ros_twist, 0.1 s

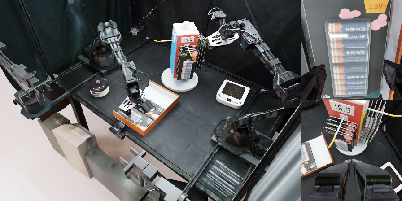R 124 -189 354, 23 56 -80, 92 -39 -1, 0. L -228 -2 68, 1 2 -100, -100 -3 -1, 55. Camera -758 -557 963, 53 44 -73, 64 -77 0

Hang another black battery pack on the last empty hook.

right_twist: {linear: {x: 0.005, y: -0.011, z: 0.004}, angular: {x: 0.00, y: 0.00, z: 0.00}}
right_gripper: {position: 0.000}
left_twist: {linear: {x: 0.002, y: -0.002, z: -0.032}, angular: {x: 0.00, y: 0.00, z: 0.00}}
left_gripper: {position: 0.055}
